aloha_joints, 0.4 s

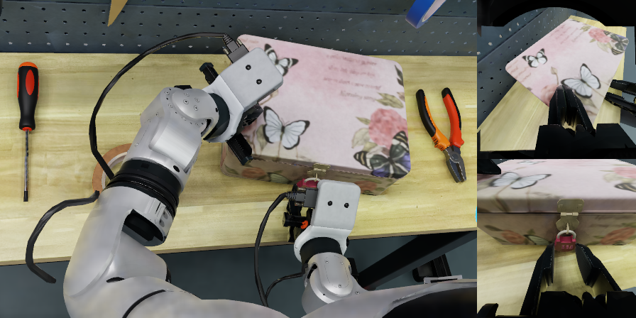R joints -18 -2 51 42 30 -28 -44, 257 -62 19, 90 -11 -43, -11 -99 1, 30. L joints -43 25 -27 22 -9 21 -39, 340 21 91, 43 -69 -59, -85 -52 -1, 0. Camera -5 202 698, 40 -22 -89, -7 -97 21
[-0.749, 0.437, -0.465, 0.377, -0.162, 0.363, -0.674, 0.00, -0.322, -0.035, 0.898, 0.737, 0.531, -0.480, -0.776, 0.37]

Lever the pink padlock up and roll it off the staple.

[-0.718, 0.446, -0.472, 0.385, -0.159, 0.348, -0.666, 0.00, -0.304, -0.166, 0.887, 0.345, 0.686, -0.103, -0.855, 0.00]
